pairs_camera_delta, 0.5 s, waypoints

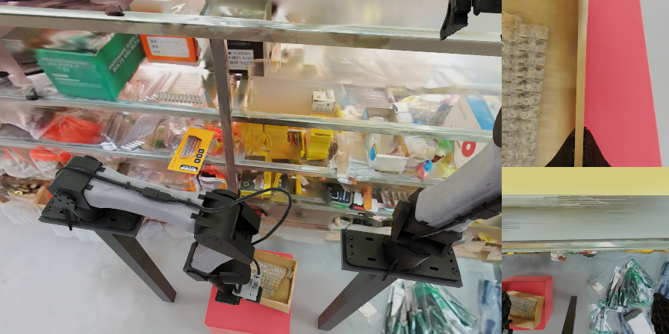R 374 -223 469, 9 19 98, 99 12 -12, 94. L -22 390 858, 45 65 61, -27 75 -60, 4. Camera 1243, 0 -62 -78

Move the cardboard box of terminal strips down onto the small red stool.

R: position x=+0 y=+0 z=+0 | L: position x=-22 y=+5 z=+11 rotation rx=+0.4 ry=-2.6 rz=+1.8 grip=-3
